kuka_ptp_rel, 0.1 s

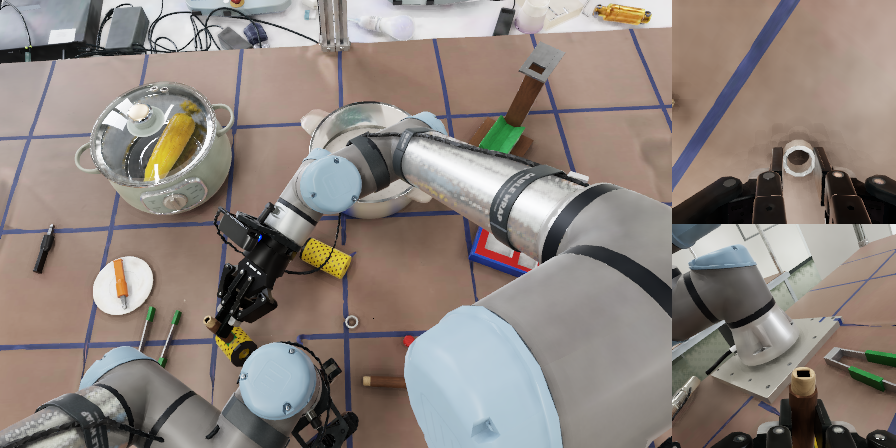R joints 117 -49 85 -69 -30 -125, 314 195 115, -77 57 -26, 63 65 -43, 18. L joints -124 -93 -142 -35 90 110, 213 67 20, 0 0 -100, -59 81 0, 23. Camera 174 -15 800, 41 3 -91, -2 -100 -5

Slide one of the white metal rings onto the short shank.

R: GRIP(0.0)
L: PTP_REL {A1 3.64, A2 3.58, A3 1.20, A4 -5.36, A5 -1.56, A6 3.68}
L: GRIP(0.1)
